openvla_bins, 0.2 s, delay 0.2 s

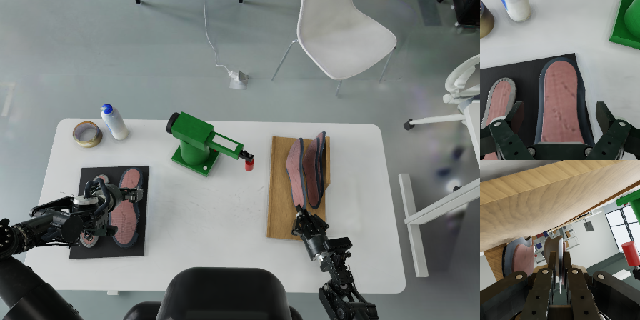R 197 158 1159, -28 -76 59, -90 0 -44, 11. L -363 84 1123, 3 -16 99, 99 14 -1, 87. Camera 1179, 2 -40 -92

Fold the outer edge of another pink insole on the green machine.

111 114 134 131 126 126 0 128 128 123 131 133 140 255
